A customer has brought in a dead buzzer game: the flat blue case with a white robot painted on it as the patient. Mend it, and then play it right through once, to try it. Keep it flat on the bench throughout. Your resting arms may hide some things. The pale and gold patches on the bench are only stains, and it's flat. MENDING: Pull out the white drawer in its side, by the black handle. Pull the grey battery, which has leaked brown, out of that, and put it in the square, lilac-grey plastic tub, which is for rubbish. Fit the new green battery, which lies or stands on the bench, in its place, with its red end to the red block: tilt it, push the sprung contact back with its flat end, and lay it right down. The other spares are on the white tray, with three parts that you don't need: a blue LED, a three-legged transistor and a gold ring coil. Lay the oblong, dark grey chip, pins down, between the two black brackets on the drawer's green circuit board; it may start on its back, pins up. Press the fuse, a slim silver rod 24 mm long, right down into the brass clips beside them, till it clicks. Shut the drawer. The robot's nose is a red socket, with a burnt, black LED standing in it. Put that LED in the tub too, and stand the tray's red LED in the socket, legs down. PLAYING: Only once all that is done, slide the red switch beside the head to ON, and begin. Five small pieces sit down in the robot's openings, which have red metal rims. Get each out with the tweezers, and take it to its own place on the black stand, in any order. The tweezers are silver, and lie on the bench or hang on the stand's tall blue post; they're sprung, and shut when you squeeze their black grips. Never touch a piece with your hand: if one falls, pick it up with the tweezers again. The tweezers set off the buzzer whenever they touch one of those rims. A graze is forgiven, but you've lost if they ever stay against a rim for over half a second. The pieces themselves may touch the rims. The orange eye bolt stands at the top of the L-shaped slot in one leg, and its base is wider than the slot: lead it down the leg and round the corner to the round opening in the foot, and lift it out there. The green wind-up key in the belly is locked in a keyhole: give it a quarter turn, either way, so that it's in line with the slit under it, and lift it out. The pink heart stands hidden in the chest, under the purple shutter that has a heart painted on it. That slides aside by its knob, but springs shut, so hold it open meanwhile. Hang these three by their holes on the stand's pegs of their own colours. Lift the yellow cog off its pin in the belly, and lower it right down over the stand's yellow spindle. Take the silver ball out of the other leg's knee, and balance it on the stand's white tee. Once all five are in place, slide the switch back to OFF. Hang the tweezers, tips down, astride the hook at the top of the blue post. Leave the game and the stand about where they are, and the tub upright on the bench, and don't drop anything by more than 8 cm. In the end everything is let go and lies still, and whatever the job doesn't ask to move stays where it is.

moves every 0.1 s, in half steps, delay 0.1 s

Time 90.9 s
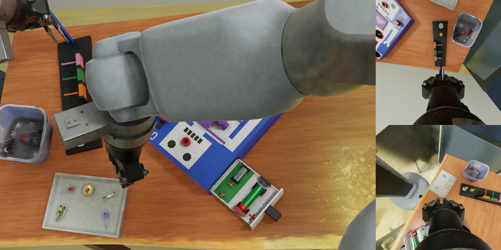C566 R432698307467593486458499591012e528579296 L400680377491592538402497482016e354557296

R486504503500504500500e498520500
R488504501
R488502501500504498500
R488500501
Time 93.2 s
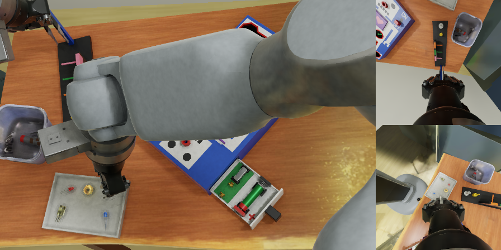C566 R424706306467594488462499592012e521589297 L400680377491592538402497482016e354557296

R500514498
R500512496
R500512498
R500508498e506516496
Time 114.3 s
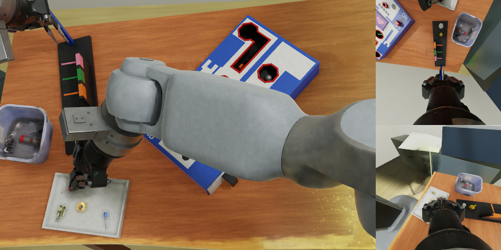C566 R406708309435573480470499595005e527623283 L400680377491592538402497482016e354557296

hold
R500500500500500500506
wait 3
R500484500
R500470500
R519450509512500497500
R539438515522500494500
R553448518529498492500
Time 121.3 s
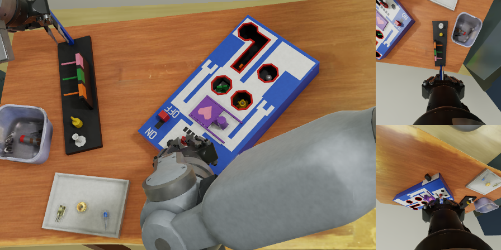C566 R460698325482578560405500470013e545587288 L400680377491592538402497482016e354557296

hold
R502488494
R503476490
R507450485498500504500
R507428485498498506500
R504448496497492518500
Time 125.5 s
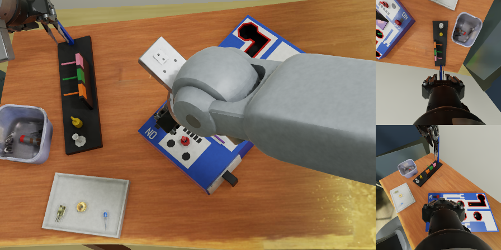C566 R452695340463586535568499573000e557598277 L400680377490592538402497481034e354557296

R494536506
R493526486e483480519
R483512481e482466523
R483500483
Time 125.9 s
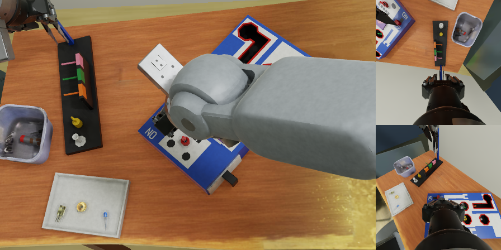C566 R450700339464586535569499573000e553597280 L400680377490592538402497481034e354557296

R480498479
R483498481e487478515
R487500487e485470517
R500494498
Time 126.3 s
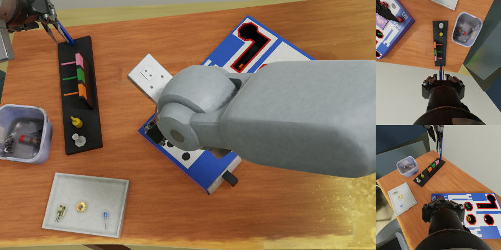C566 R448700336464586536569499573000e551593283 L400680377490592538402497482034e354557296

R502488502
R506480500e502466504
R512478497e504458504
R512480497
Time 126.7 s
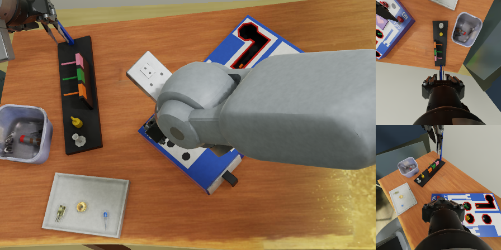C566 R449697336464586535568499573000e551588284 L400680377490592538402497482034e354557296

R510484495
R508486495
R508488497e498468504
R508490497e494464506
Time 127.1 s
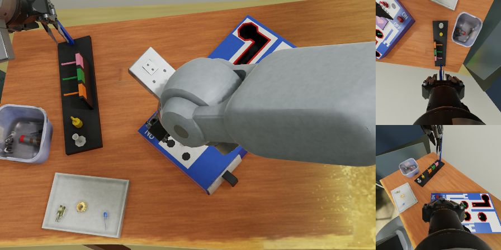C566 R451694335463586535569499573000e552584284 L400680377490592538402497482034e354557296

R508488499
R504490496
R502494496
Re498490500
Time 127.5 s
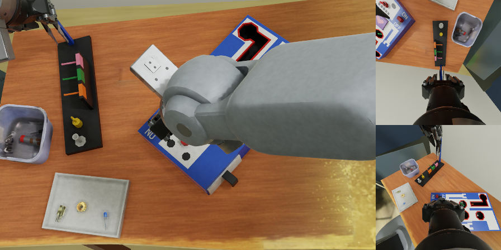C566 R451693335463586536568499573000e551580285 L400680377490592538402497482034e354557296

Re498490502
hold
hold
hold
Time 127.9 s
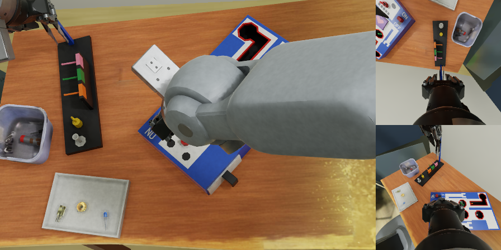C566 R452693335463586535568499573000e551579285 L400680377490592538402497482034e355558296

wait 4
L498518504
L497532510
L493536509
L491524509
L495520508
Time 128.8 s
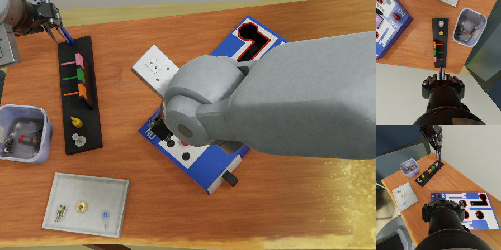C566 R452693335463586535568499573000e551579285 L400686378491592538402497482034e356561297

L497516508
L497514508502500500500
L494512506
L496510502
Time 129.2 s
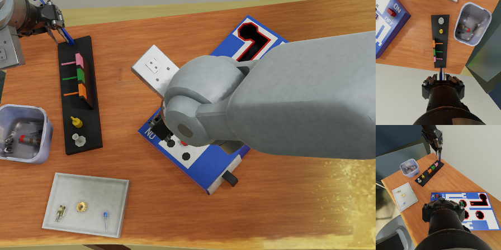C566 R452693335463586535568499573000e551579285 L399689380491592538402498482034e357563298

L496510504
L498510506
L496510504
L498506504
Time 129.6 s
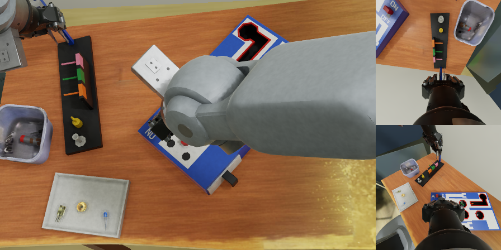C566 R452693335463586535568499573000e551579285 L399691380491592538402498482034e357564299

L498502502
hold
hold
hold
L498500500500500500480
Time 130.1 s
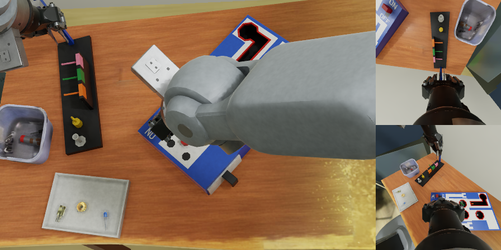C566 R452693335463586535568499573000e551579285 L399691381491592539402498482034e358565299

L498500500500500500480
L498500500500500500486
hold
hold
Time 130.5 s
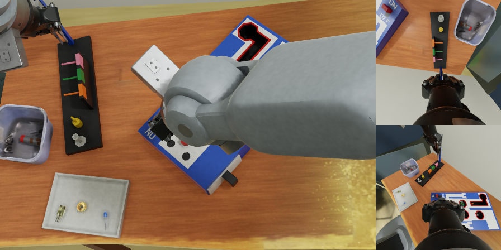C566 R452693335463586535568499573000e552579284 L399691381491592539402498482016e357564299

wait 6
R527496488500500502530 L500492500
R554494476502500504530 L500484500
R566496473502500502524 L502480500
R564496469502500502508 L503480492
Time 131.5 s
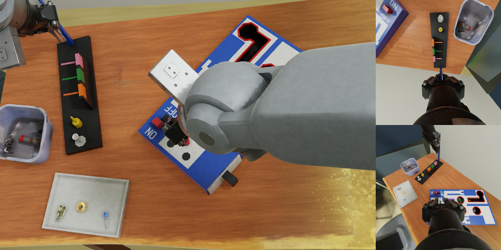C566 R460692331462585536568499574028e558577279 L399689381491592539402498482016e357563298

R564492471 L507478483
R564496471502502502500 L507478481
R562494471502502504500 L510484473
R568494467502500504500 L511490465
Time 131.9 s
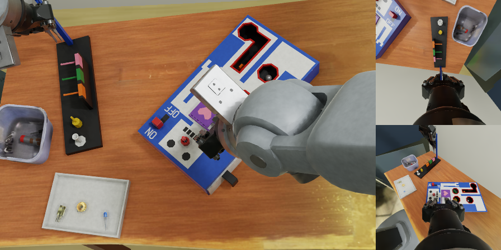C566 R472690326460583538568499574029e569575268 L399685377491592539402498482016e355560297

R564494471e553502428 L513496461
R564494473502502504500e550506424 L531490458500504500500
R564494471 L549482452500510500500
R566496469502502502500 L557478454500512500500e494494494
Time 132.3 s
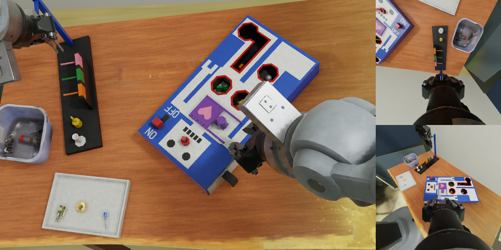C566 R485689320458582539568499574029e578575256 L404683369491592539401497484016e354558296

R535496485 L566486471502518500500e502504502
R512500495 L575498486502522498500
L581504488502526498500
L580500492502526498500
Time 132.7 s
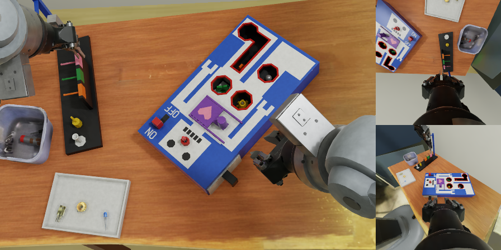C566 R489689317458581540568499573029e581574250 L417682366497591542400498499016e356558297

L579500490500524498500
L580500492502524498500
L578498494504524500500e523518512
L576500492502524500500e521520512
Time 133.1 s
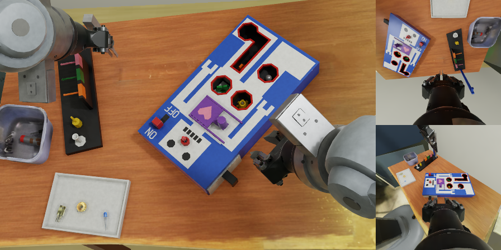C566 R489689318458581540568499574029e581574249 L432681364505590543401498516016e362559300

L578502492500524498500
L578500496502524498500
L576498496502524498500
L578498494502524498500
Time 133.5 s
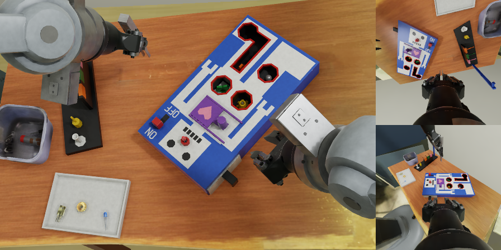C566 R489689318458581540568499573029e581574249 L447682363513590542406498534016e368561302

L578498496504522500500
L578500494502524500500e531522512
L578500492502524498500e525526510
L576500496502522498500
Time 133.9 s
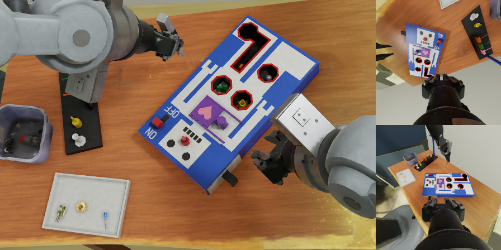C566 R489689318458581540568499573029e581574249 L461682362521589541413498549016e375563304

L580500494502524498500
L572498497502522498500
L544498499502512500500e512524505
L534506499502510500500e506532506
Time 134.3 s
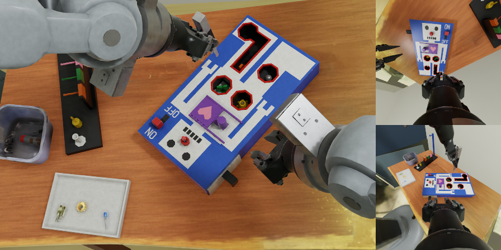C566 R489689318458581540568499573029e581574249 L474681361527588539421497561016e380566306

L534516497500510498500
L532516498500508498500
L528512498500506498500
L520508499500506500500e502526502
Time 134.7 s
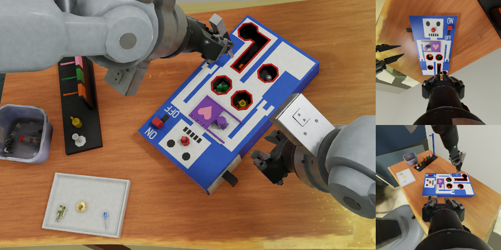C566 R489689318458581540568499573029e581574249 L479684360529588537424498565016e382570306

L512510499e496530500
L506512500
L504512500
L504510500
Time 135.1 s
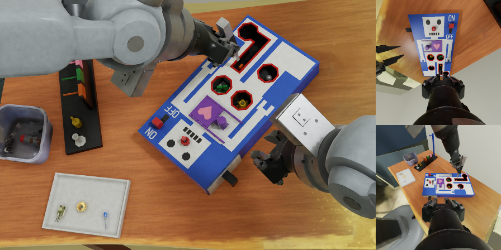C566 R489689318458581540568499573029e581574249 L481687360530588537426497567016e382575307

L506512500
L504514500e494526500
L504508500e490526499
hold
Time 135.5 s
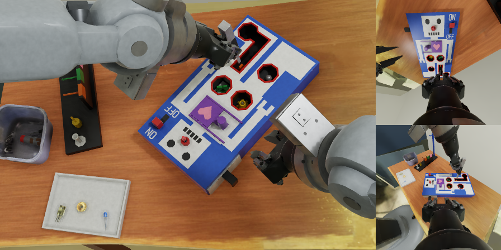C566 R489689318458581540568499573029e581574249 L481689360530588536426497567016e382577307

L504498502
L504498500
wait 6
L502504500
L504506500
L504508500
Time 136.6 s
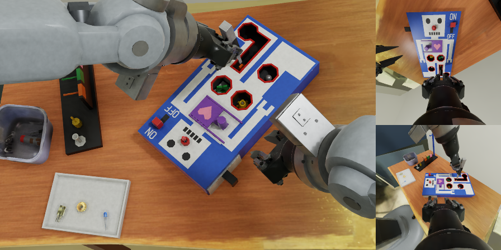C566 R489689318458581540568499573029e581574249 L482689360530588536426497567016e382579307

L502510502
L500512502e492524499
L498512502e490526497
L498512500
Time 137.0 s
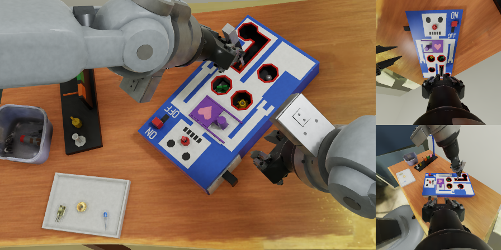C566 R489689318458581540568499573029e581574249 L482692360530588536426498567016e382582307

L498510504
L498510502
L500510502
L500512500
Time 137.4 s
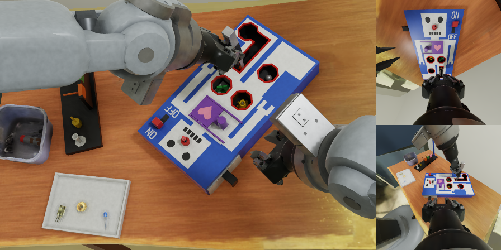C566 R489689318458581540568499573029e581574249 L482693360530588537426497567016e382584306

L500512500e494520496
L498508500e492518497
L496504502
L498498504
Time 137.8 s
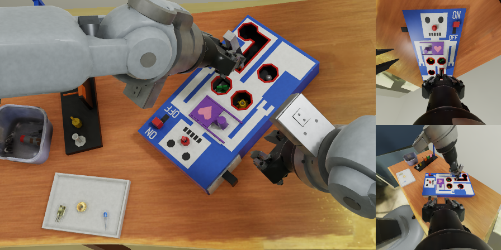C566 R489689318458581540568499573029e581574249 L482695360530588536426498567016e382586306

hold
hold
L498500502500500500493
L498500502500500500493
L500500500500500500495
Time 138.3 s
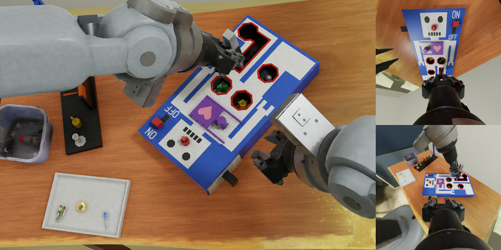C566 R489689318458581540568499573029e581574249 L482695360530588537426497567014e382587306

hold
hold
hold
L500500500500500500505
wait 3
L504498506
L509496509
L517498519
L522500524
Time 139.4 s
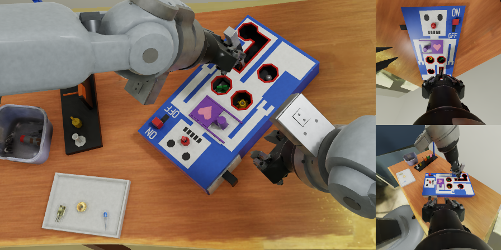C566 R489689318458581540568499573029e581574249 L484695362530588536426497567014e384587306

L524500528
L522500528
L520500529
L520500529e524516498
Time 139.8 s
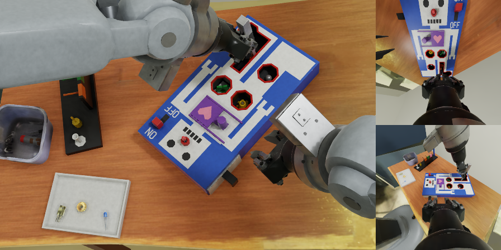C566 R489689318458581540568499573029e581574249 L489695367530588536426498567014e389588307

L516500527e520516499
L516500523
L500500522
L487500519
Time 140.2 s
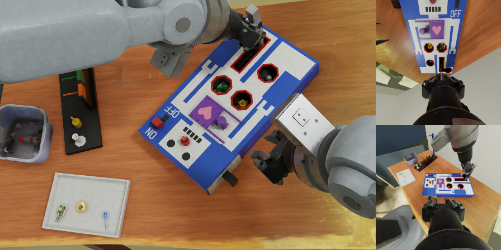C566 R489689318458581540568499573029e581574249 L492695371530588536426498567014e393590306

L479500520
L481500517
L485498515
L489498511
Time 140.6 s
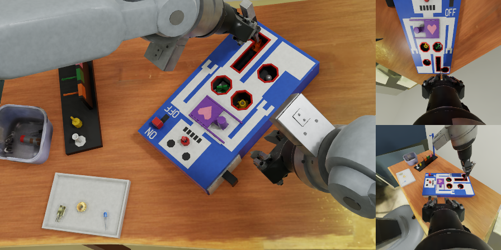C566 R489689318458581540568499573029e581574249 L489695373530588536426498567014e392590306

L489498511
L489498511
L487498513
L487500513
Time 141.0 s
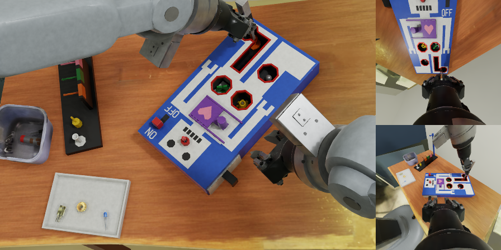C566 R489689318458581540568499573029e581574249 L487695375530588536426498567014e391589306

L491498509
L494498506
L498498504
hold
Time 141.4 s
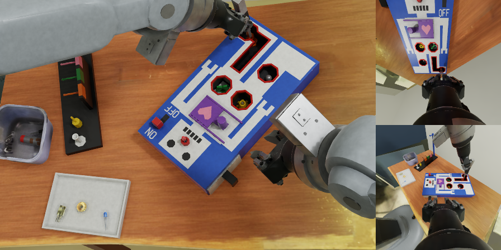C566 R489689318458581540568499573029e581574249 L486695376530588536426498567014e391589307

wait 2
L498490502
L498480500
L500472500
L502472498
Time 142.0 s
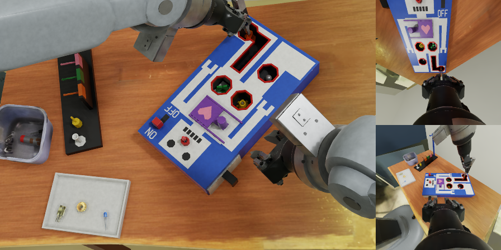C566 R489689318458581540568499573029e581574249 L486692376530588537426497567014e390587307

L502458498
L500446498
L473452492500490500500
L447468482498482500500
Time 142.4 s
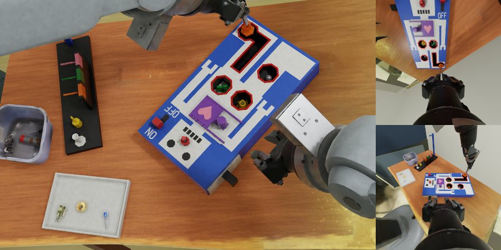C566 R489689318458581540568499573029e581574249 L484682376528588538424497564014e385583307

L438482473496482500500
L442484472496482500500e451478494
L442488470496480500500e455480491
L434494471498478502500
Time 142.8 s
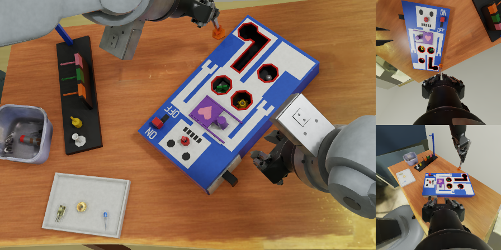C566 R489689318458581540568499573029e581574249 L470679372522589539415498552014e376579306

L456498477498486502500
L460496477498486500500
L446492478498480500500
L430494475498478500500
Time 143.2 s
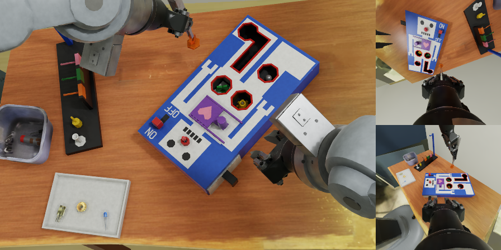C566 R489689318458581540568499573029e581574249 L458679368515590541408497540014e368578304

L460494479500488500500
L458494479500486500500
L444494476500480500500
L430494475498476500500
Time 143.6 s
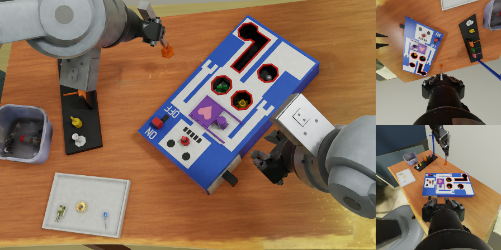C566 R489689318458581540568499573029e581574249 L447678365509590543404497528014e360578301

L458496479498486500500e467510484
L458494481500486500500e465514483
L444496476502480500500
L432498471500478500500
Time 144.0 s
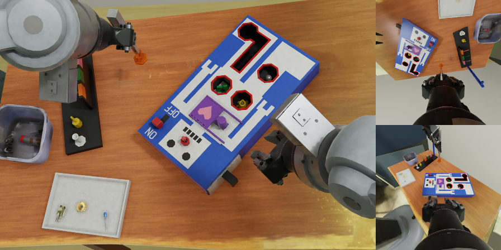C566 R489689318458581540568499573029e581574249 L436676361503590544401496514014e353579298

L460500475500488500500
L456498477500486500500
L442496476502480500500
L428496473502476500500
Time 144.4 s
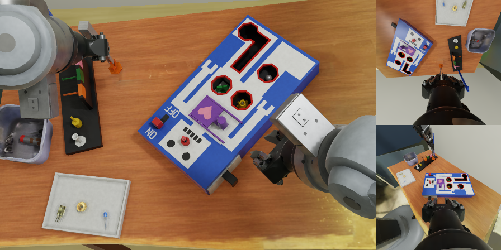C566 R489689318458581540568499573029e581574249 L425675357497589545400496501014e346579293

L458498477500486500500e468510478
L458498477500486498500e468512476
L444496478502482498500
L428496475502478500500
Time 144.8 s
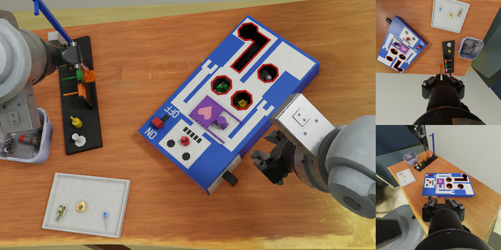C566 R489689318458581540568499573029e581574249 L414674354492589546401497488014e339580288

L456500479502486500500
L454506481
L443512482
L433514483500496500500
